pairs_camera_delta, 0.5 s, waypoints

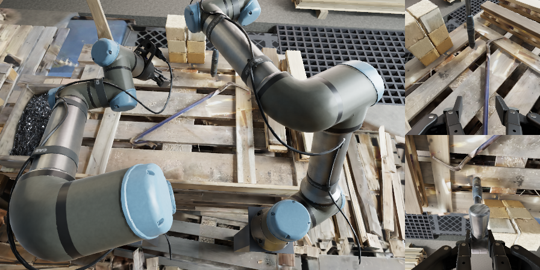R 69 -455 990, -4 12 99, -100 2 -4, 26. L -150 -224 938, 40 0 92, 67 68 -29, 55. Camera 988, 2 -48 -88

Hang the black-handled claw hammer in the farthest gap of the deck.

R: position x=+10 y=-6 z=+6 rotation rx=+0.2 ry=+2.7 rz=+4.8 grip=-26 | L: position x=-44 y=+62 z=-12 rotation rx=-22.0 ry=-18.3 rz=+14.7 grip=-1
